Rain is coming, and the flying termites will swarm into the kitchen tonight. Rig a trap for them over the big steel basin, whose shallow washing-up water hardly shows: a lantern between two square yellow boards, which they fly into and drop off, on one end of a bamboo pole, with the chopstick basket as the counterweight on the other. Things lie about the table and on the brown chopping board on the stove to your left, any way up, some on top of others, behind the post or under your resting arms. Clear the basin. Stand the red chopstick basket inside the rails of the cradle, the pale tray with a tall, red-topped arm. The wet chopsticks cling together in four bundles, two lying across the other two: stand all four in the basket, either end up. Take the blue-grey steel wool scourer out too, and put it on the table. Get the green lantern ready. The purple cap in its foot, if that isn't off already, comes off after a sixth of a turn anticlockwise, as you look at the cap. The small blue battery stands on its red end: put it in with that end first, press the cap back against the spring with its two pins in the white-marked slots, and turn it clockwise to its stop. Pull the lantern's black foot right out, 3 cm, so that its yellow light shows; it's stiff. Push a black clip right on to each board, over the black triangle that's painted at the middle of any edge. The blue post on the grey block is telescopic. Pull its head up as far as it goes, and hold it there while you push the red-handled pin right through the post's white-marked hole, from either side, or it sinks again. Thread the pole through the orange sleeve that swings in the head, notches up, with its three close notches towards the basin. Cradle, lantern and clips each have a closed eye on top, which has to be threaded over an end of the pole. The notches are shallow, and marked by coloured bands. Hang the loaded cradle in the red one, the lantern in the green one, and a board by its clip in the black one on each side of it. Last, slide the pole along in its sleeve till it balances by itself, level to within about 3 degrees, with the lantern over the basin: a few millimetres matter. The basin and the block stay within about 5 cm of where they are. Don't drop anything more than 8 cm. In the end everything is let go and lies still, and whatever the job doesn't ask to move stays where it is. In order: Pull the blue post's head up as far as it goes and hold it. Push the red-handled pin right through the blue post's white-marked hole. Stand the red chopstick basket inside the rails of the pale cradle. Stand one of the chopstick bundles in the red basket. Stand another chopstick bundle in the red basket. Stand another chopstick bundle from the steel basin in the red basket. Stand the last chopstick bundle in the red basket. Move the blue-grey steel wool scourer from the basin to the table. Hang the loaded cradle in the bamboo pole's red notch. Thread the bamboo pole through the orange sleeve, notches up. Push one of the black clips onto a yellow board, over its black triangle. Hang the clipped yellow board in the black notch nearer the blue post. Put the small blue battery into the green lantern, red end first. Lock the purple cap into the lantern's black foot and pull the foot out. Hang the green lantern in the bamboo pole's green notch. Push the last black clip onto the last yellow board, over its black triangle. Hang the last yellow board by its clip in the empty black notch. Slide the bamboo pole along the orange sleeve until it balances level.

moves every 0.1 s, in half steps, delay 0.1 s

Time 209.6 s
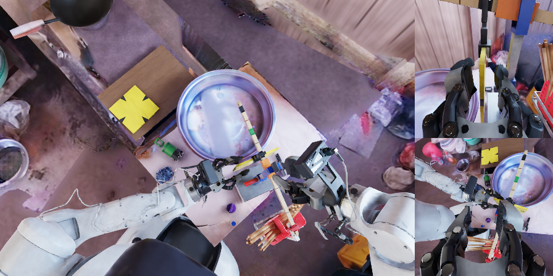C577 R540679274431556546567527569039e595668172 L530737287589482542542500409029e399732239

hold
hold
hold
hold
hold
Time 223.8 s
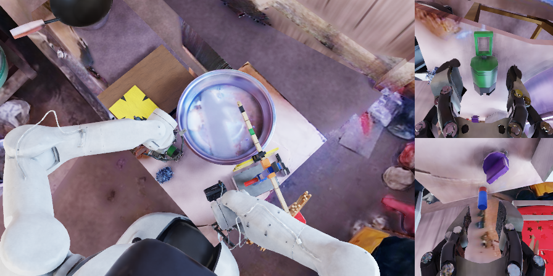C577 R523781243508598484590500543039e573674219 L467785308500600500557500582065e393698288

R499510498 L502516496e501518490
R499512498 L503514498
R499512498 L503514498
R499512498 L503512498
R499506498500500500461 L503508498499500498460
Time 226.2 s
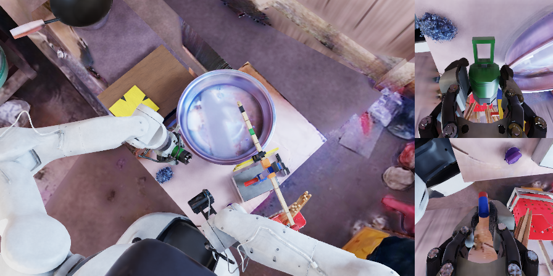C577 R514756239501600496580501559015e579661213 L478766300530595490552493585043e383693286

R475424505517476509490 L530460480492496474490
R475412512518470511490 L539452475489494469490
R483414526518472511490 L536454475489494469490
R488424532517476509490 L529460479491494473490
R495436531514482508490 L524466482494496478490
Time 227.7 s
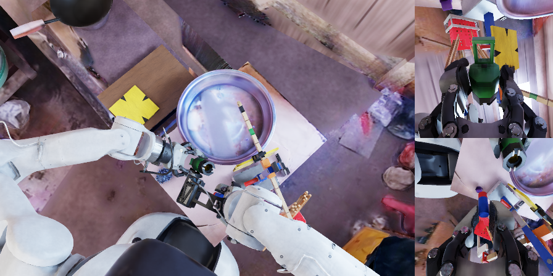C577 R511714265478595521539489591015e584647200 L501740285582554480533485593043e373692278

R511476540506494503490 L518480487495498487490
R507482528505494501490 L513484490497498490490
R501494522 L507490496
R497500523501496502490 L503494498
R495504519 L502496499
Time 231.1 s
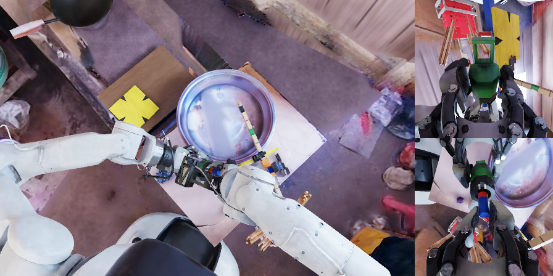C577 R508720278478593529535480591015e580651208 L503736283585548480531485594043e373694276

R496510505
R498508504
R499506503
R499506503
R498506504
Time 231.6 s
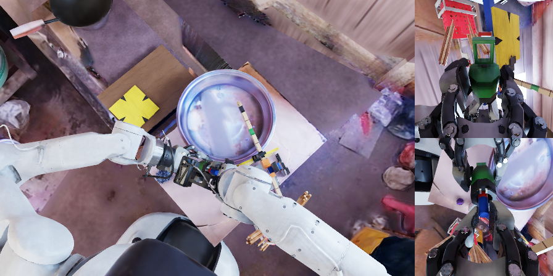C577 R507722279478593529535480591015e580652209 L503736283585548480531485594043e373694276

R498508504
R496510505
R498508504
hold
hold
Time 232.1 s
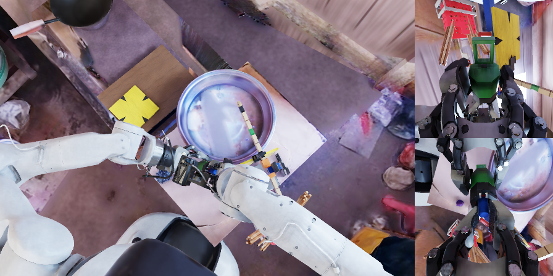C577 R506724279478593529535480591015e579653210 L503736283585548480531485594043e373694276

hold
R500500500500500500516
R500500500500500500516
R500500500500500500513
hold
hold
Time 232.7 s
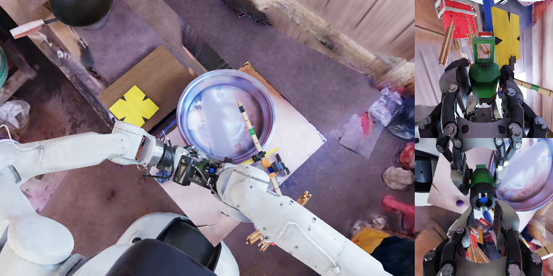C577 R506724279478593529535480591029e579652210 L503736283585548480531485594043e373694276

hold
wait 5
R512474484500496500500
R523450468500492500500
R513474454504478495500
R494512446506466494500
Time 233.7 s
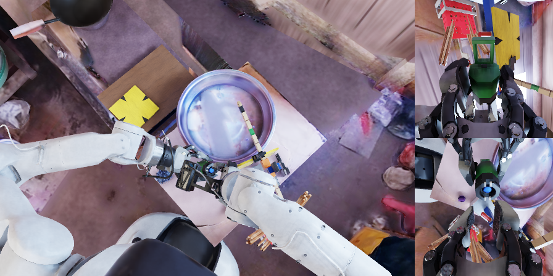C577 R509719275477593528530480593029e582651206 L503736283585548480531485594043e373694276

R482538437501460495500
R485542437501462495500e517536486
R486546443501462495500e514538492
R485548449500462493500
R492550461499464491500
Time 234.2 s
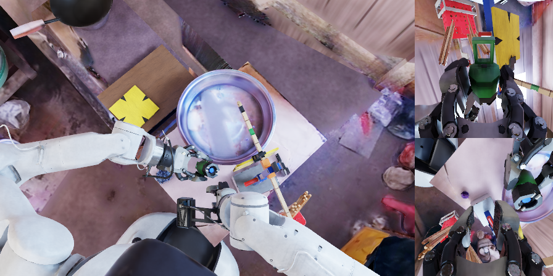C577 R506729261474594522493475597029e585657203 L503736283585548480531485594043e373694276

R495552468499462491500
R501554481498462489500
R503558489498464488500
R510560501497466486500
R513562506497466486500
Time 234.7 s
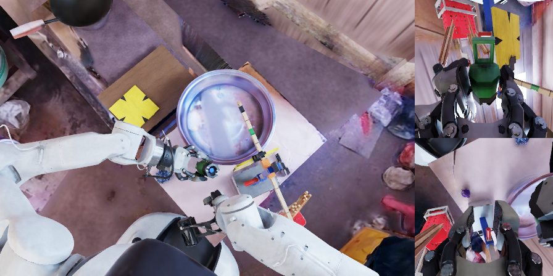C577 R506743257478597514459478588029e584663206 L503736283585548480531485594043e373694276

R515562510497466486500
R518562508495466487500e480512530
R521560504495466487500e473476534
R530558504497464483500
R535558501497464483500
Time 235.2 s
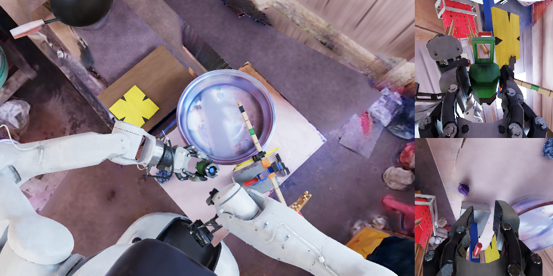C577 R511758259486599506431486571029e579665213 L503736283585548480531485594043e373694276

R534558494497464486500e474482527
R534554492498468488500e475476526
R532544491498472488500
R528534493498478489500
R514518497500488496500
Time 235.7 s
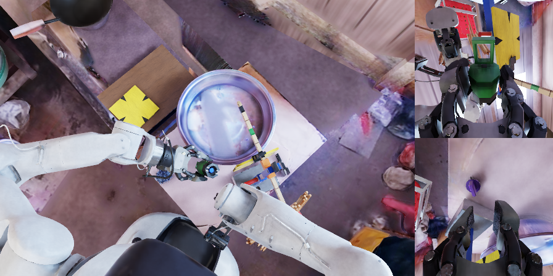C577 R517769258495600501414495551029e573661219 L503736283585548480531485594043e373694276

R512514498500492496500e471464519
R512516498500490496500e464456525
R521514497500488493500
R517512497500490496500
R511510496498492497500e474476515
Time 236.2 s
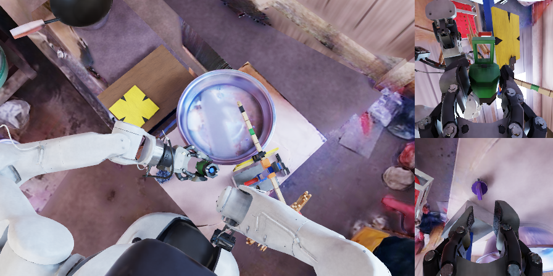C577 R520774256498600500409498541029e567655223 L503736283585548480531485594043e373694276

R511510498500492496500e469474518
R516510500501492495500
R512510498501492497500
R506506499
Re490492506
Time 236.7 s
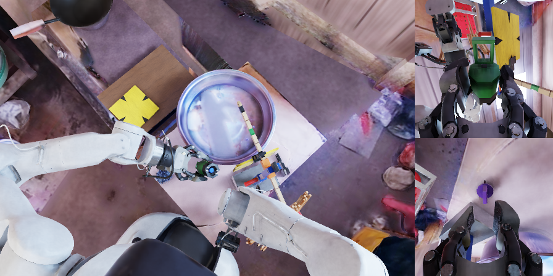C577 R522777256500600500407500536029e564653225 L503736283585548480531485594043e373694276

Re490492506
hold
hold
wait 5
R498516501
R496530500
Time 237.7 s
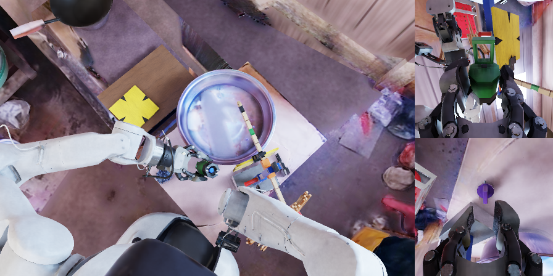C577 R522777256500600501407500536029e562652226 L503736283585548480531485594043e373694276

R495534496498496501500
R495528496
R496522498
R496520498e484508512
R499518498e485506511
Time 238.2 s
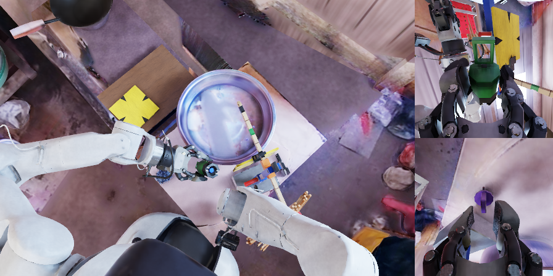C577 R521784256499600500406499535029e561657228 L503736283585548480531485594043e373694276

R501516497
R499516498
R498516497
R499510498500498500471
R499504498500498500471
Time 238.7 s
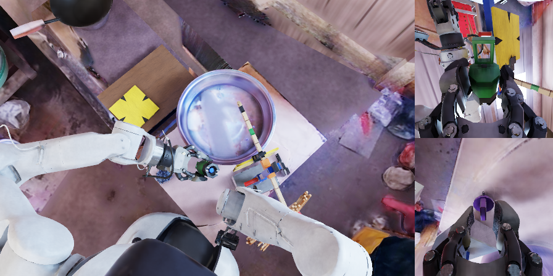C577 R522787256500600500406500534018e559658229 L503736283585548480531485594043e373694276

R499502498500500500483
R499502498500500500493
R498502497500500500493
R498502497500500500493
hold
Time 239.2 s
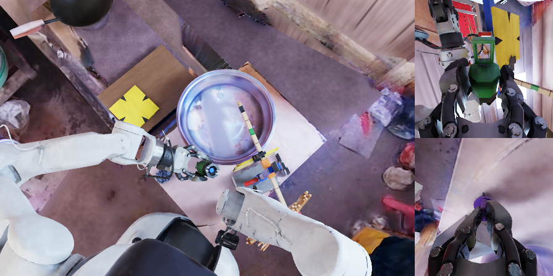C577 R522787256500600501406500534008e559658229 L503736283585548480531485594043e373694276

hold
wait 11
R496470500498504501493
R490440503499510503493
R484434516503522505493
R477448520507532508493
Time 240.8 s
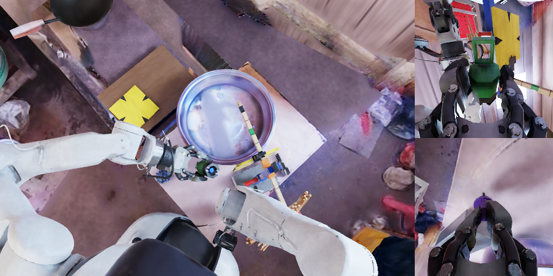C577 R520779257498600500409498542008e561654227 L503736283585548480531485594043e373694276

R473444513504534511493
R471434505503534514493e520462475
R472422504503534514493e519450468
R473416502503532514493
R472410500504532516493
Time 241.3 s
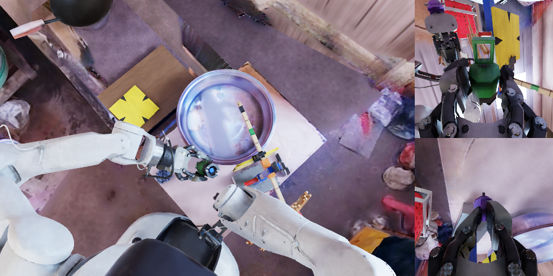C577 R513763258487599505428488568008e567646220 L503736283585548480531485594043e373694276

R472408495503532517493
R472406495503532517493
R473406497504532516493
R474408499504532516493
R478410501504532516493
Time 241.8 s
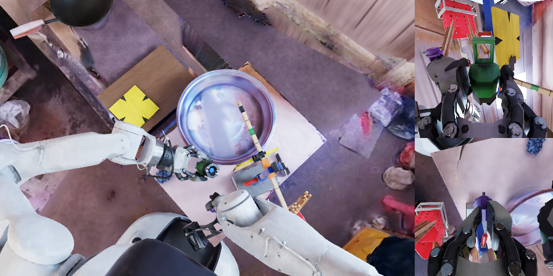C577 R506743256476597510452479585008e572636210 L503736283585548480531485594043e373694276

R483418507503532514493
R485422511502532515493
R492432518500532516493e517488461
R500438523499534514493e518496467
R506450534497534515493
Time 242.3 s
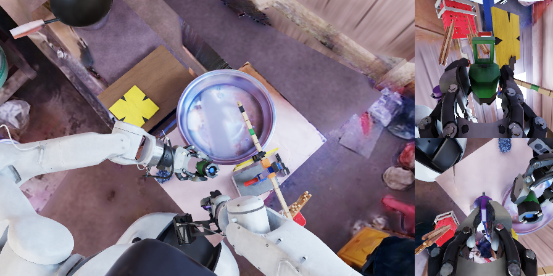C577 R502723258467592519486475596008e575629199 L503736283585548480531485594043e373694276

R512458541497532515493
R522468550496534514493
R526476554494534513493
R518486536498520508493
R518492531497518506493
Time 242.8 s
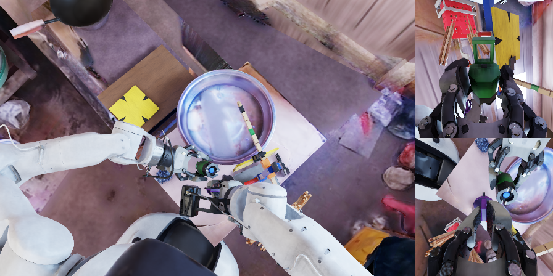C577 R506716267462589524513479597008e576629196 L503736283585548480531485594043e373694276

R515492530495520507493
R518492536495520507493e508516507
R511496524497512506493e509516504
R503504517499508505493
R496508514499506503493
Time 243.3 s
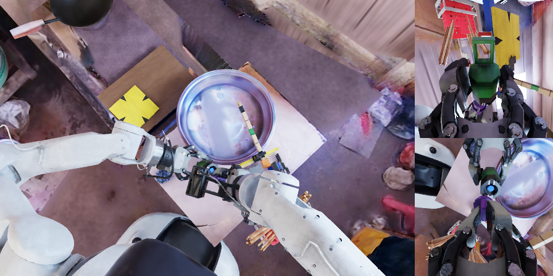C577 R509715274460588527527483595008e577631198 L503736283585548480531485594043e373694276

R495512512
R497510511499504503493
R499510510
R497510511499504503493
R497510511
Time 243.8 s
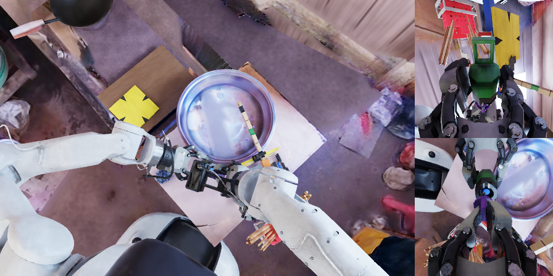C577 R508717277460587528531485594008e577633200 L503736283585548480531485594043e373694276

R499506505
hold
hold
hold
R496508505499500498493
R492514507500498496493
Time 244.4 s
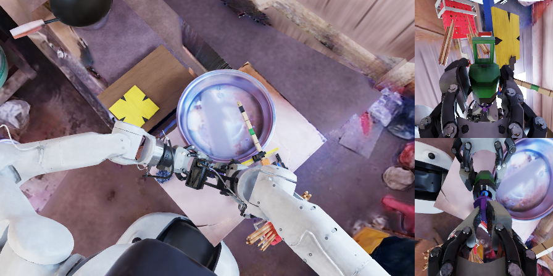C577 R508718278460587528532485594008e577634202 L503736283585548480531485594043e373694276

R494516506
R496514505
R496512505
R493512504
R495512503
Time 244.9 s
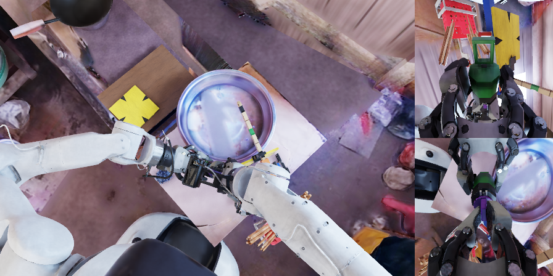C577 R506722279461588527531485594008e575634205 L503736283585548480531485594043e373694276

R495512503
R497508502
R498504501
R499502498491514505493 L501496497
R499502498484528509493 L501496497
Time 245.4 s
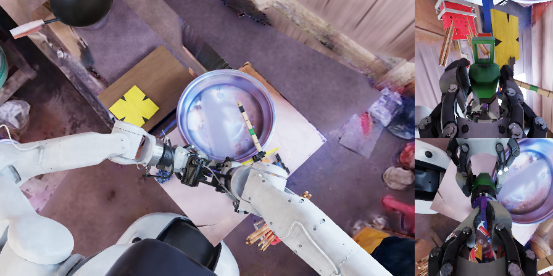C577 R506723280461588527535487593008e575636206 L503737283585549480531485594043e373694276

R500502500484532509493 L501498497
R499502498484532509493e508516502 L502498499
R497502499485532511493e510520501
R497502499484534512493
R497500499484534512493
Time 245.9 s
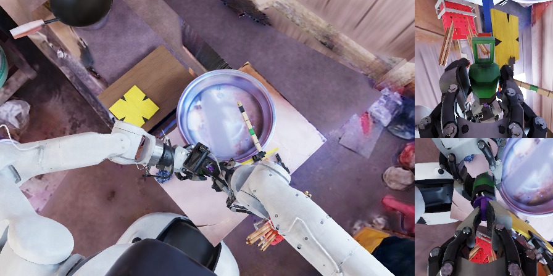C577 R505723279461588526562504579008e576637206 L503737283585548480531485594043e373694276

R498500501484532512493
R498500501484532512493
R498500501485532511493
R497500499485532511493e512522500
R497500499485534511493e513524499
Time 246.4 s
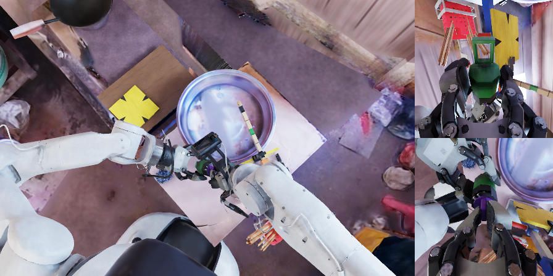C577 R505723280460588525579519558008e576639206 L503737283585548480531485594043e373694276

R496500500485534513493
R496500500484532512493
R496500500484532512493
R497500502485532511493
R497500502493518508493
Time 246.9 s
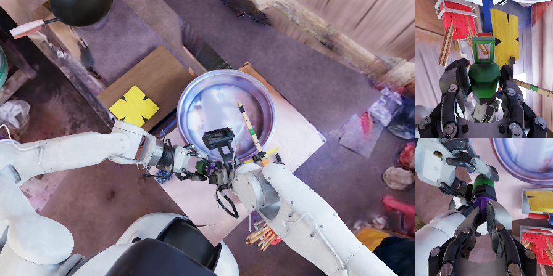C577 R505723279459588525590534528008e579643206 L503737283585548480531485594043e373694276

R497500502499506503493e506512499
hold
hold
hold
hold
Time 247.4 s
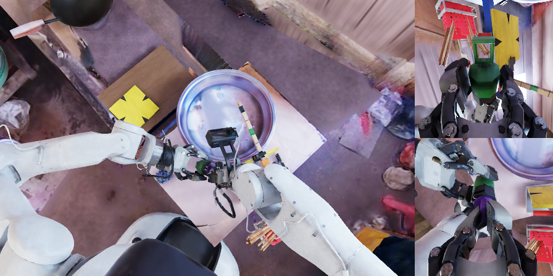C577 R505723279459588525591536523008e579644206 L503737283585548480531485594043e373694276

R503492498
R507482496
R510476494
R511474496 L498506504
R511474496 L495512507
R514470497 L493516511
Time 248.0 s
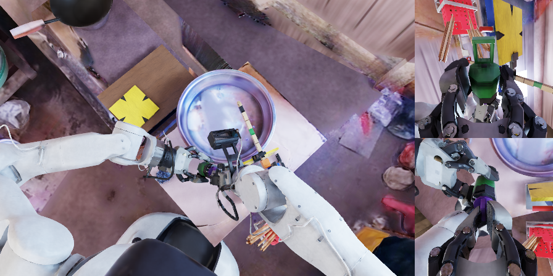C577 R506720277459588525591536523008e580643203 L504734281586546478532485594043e373695276

R515468498 L489520513503498505490
R515468498 L488522516503498505490
R508482498 L489516509
R503490501 L492512507
R501496502 L498506504
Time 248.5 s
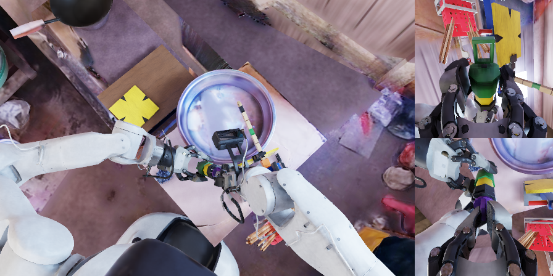C577 R509715277459588525591536523008e582641200 L504736283586547479532485594043e373695276

R501496502e503508498 L499504503
R501496502
R503496501
R503496501
R501496502
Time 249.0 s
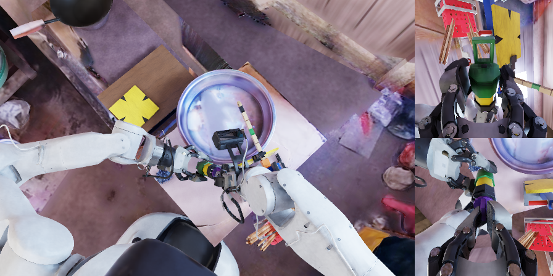C577 R509715276459588525591536523008e582642200 L504736283586547479532485594043e373694276

L498502501
L499504503
L498504504
L497504502
L497504502
L497504502499498503519
L497504502499498503519
L498504501501500502516
R498504497 L504494495
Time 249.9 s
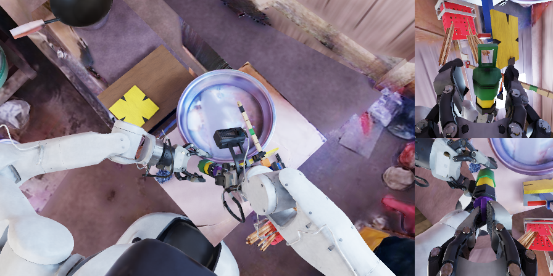C577 R509714277459587526591536522008e582642200 L503737284585548480531485594060e373694276

R498504497 L502496496
R498504497 L502496496
R498502497 L502496496
R499502498512472493493 L505496497
R500502500524446486493 L507496496
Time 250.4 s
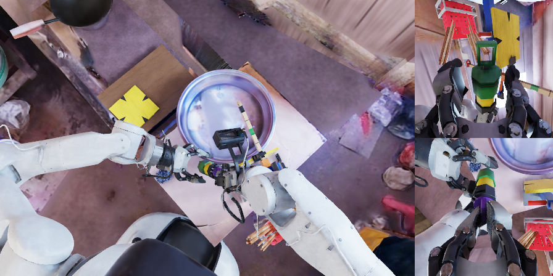C577 R509714277458587526589533531008e582642200 L503736283585548479531485594060e373695276

R502502499529440481493 L509496495
R503500501529440481493 L509496495
R501500497529438481493e505514501 L509496495499500498500
R502500499529440481493e509520499 L507496496
R499500498516466491493 L505498497
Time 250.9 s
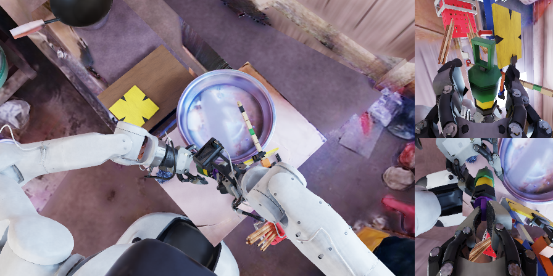C577 R509715277459588525559504580008e582642200 L505736282585547479532485594060e374696277

R498500501503492498493
hold
hold
hold
hold
L498498501502500499490
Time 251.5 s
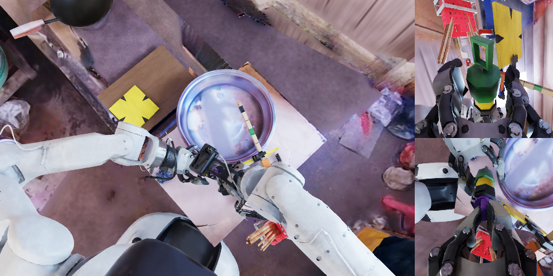C577 R509715277459588525556503583008e582643200 L505736282586547479531485594060e374696277

L496498500502500499490
L496500500500500500460
L497500502500500500460
L499500503500500500460
L499500503500500500460
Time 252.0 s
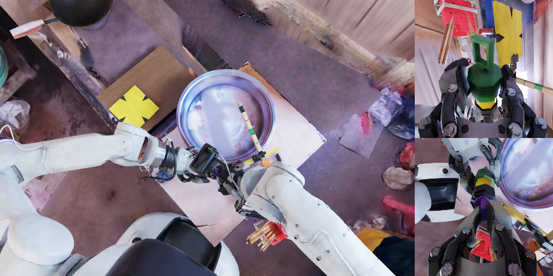C577 R509715277459588525556503583008e582643200 L505735282586547479531485594044e374696276

L499500503500500500460
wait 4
R499500498500500500523
R499500498500500500523
R499500498500500500518
hold
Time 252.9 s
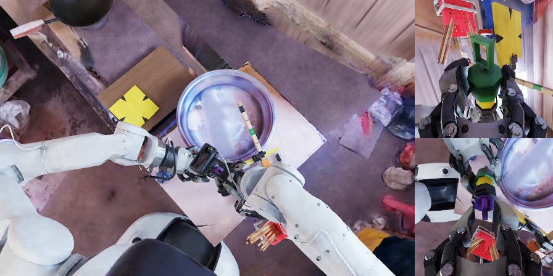C577 R509715277459588525557503582029e583643200 L505736282586547479531485594044e374696276

hold
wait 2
R512474493
R526448485
R534440476501502509511 L496494505514504497490
R535446464500506516511 L493492508526506492490
